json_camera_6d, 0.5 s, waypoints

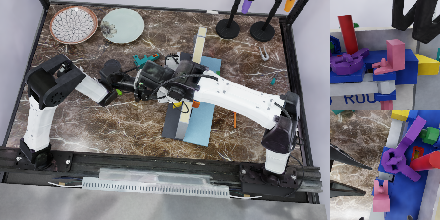R 27 -63 814, -1 -9 100, 100 -5 0, 35. L -9 -67 899, 97 22 -9, -23 90 -36, 34. Camera 926, 2 -39 -92
{"right": {"position": [0.027, -0.063, 0.814], "rotation": [-0.047, -0.995, -0.086, 0.999, -0.047, 0.002], "gripper": 0.035}, "left": {"position": [-0.009, -0.067, 0.899], "rotation": [-0.005, -0.367, -0.930, -0.234, 0.905, -0.356], "gripper": 0.034}}

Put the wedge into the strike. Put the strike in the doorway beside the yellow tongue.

{"right": {"position": [0.024, -0.067, 0.790], "rotation": [-0.029, -0.993, -0.112, 0.999, -0.033, 0.029], "gripper": 0.035}, "left": {"position": [-0.033, -0.068, 0.906], "rotation": [0.023, -0.385, -0.922, -0.230, 0.896, -0.380], "gripper": 0.034}}
